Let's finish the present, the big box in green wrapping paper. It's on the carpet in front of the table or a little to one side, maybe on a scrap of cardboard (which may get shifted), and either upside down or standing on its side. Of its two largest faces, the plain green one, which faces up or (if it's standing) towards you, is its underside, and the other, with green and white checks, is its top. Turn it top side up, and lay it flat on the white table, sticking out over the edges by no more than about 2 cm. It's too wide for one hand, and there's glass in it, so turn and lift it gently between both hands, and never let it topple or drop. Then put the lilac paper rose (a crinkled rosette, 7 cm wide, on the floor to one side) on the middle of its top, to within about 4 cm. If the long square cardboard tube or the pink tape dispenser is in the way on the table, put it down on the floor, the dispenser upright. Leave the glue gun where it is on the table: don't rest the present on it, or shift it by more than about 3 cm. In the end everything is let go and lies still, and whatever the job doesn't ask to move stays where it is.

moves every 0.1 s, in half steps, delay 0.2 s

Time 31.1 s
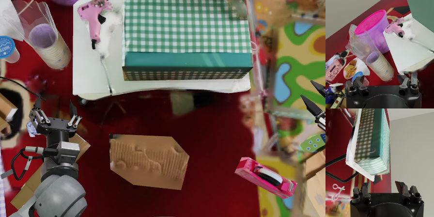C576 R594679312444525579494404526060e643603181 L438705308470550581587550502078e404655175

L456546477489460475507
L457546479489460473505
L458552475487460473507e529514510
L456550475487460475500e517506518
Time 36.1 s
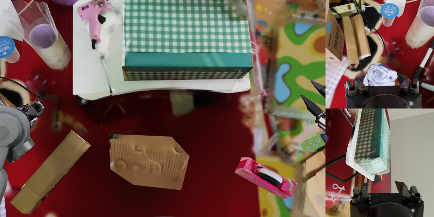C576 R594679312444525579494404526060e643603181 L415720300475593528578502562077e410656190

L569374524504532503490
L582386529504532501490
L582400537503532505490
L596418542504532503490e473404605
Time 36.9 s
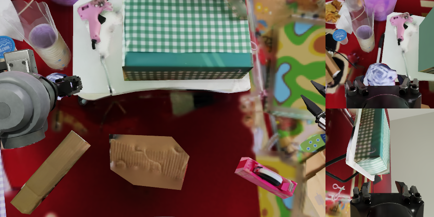C576 R594679312444525579494404526060e643603181 L452680311491592538598501522077e393628220

L608484571502528502490
L608490572500528502490
L606492572500528500490e549394591
L597488576502528502490e553360592
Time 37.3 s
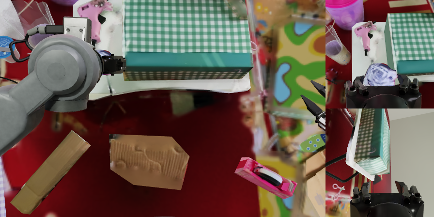C576 R594679312444525579494404526060e643603181 L478676324500592539600500499077e406621238

L593488578501520504490
L595490578501512504490
L595492574
L589490577
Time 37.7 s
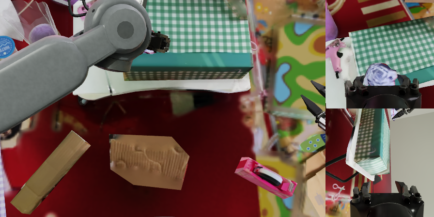C576 R594679312444525579494404526060e643603181 L502675338508592538598499480077e421600255

L571508565
L550524555
L517538536
L502536521
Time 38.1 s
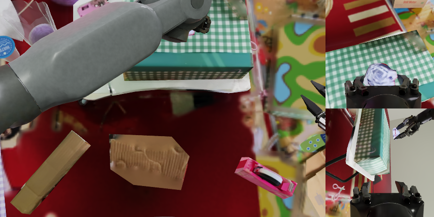C576 R594679312444525579494404526060e643603181 L524677351509592538598500478077e446591262

L490532510
L495524503e507516497
L499508504
hold
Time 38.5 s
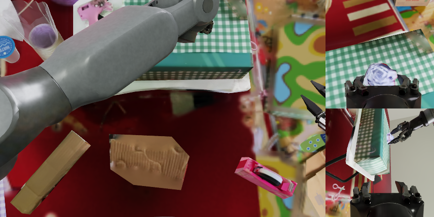C576 R594679312444525579494404526060e643603181 L524684353507592538598501479077e453593262

L499494504
L499494504
L499494504
L497496504
L497496504
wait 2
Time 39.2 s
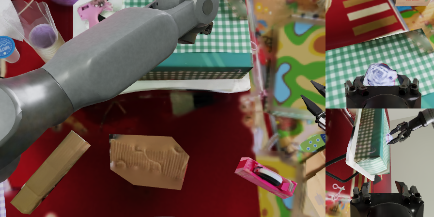C576 R594679312444525579494404526060e643603181 L524684353508592538598501479077e453594262

hold
hold
L500500500500500500517
L500500500500500500517
L500500500500500500514
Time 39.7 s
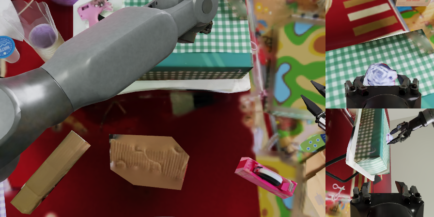C576 R594679312444525579494404526060e643603181 L524684354508592538598501479078e453594262

L500500500500500500505
hold
hold
hold
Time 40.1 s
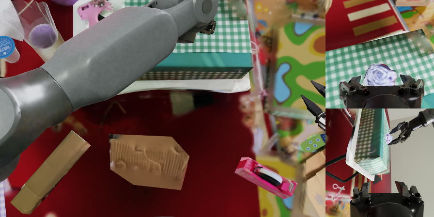C576 R594679312444525579494404526060e643603181 L524684354508592538598501479093e453593262

L500482498
L499462496
L492436480
L482424466
L460436437
L443454409e383452485
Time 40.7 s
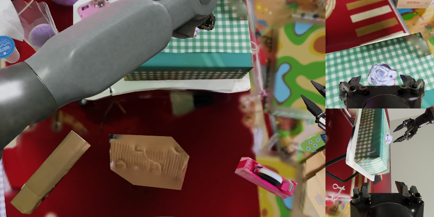C576 R594679312444525579494404526060e643603181 L521675352507592538598501481093e446589262

L430474390e377456473
L431478386
L436486391
L442486401
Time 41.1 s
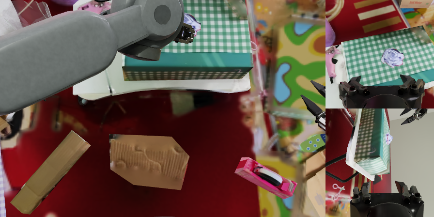C576 R594679312444525579494404526060e643603181 L507665336507592539598500481093e424581259

L471492441
L496502477
L505504493
L503504496
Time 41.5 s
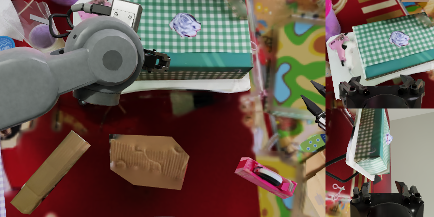C576 R594679312444525579494404526060e643603181 L497662321508592539598500480093e409578252

L503504496
L503504496
L501502496
hold
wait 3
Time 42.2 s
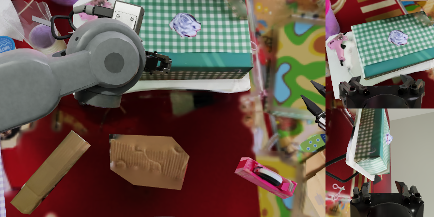C576 R594679312444525579494404526060e643603181 L498663321508592538598501479093e409578252

hold
hold
hold
hold
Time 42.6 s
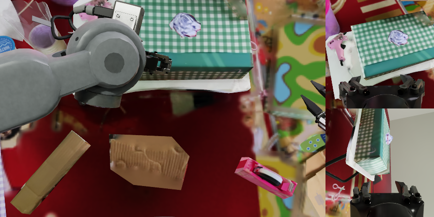C576 R594679312444525579494404526060e643603181 L498663320508592538598500479093e409578252

hold
hold
hold
hold
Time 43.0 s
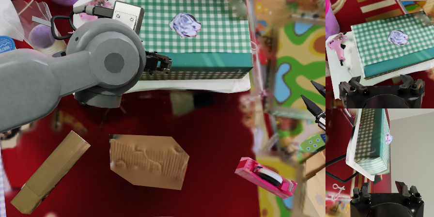C576 R594679312444525579494404526060e643603181 L498663320508592538598500479093e409578252

hold
hold
hold
hold
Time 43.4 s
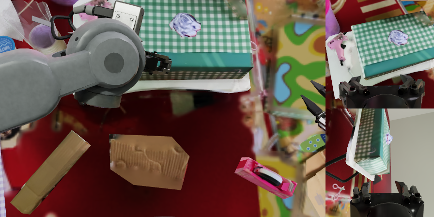C576 R594679312444525579494404526060e643603181 L498663320508592538598501479093e409578252

done
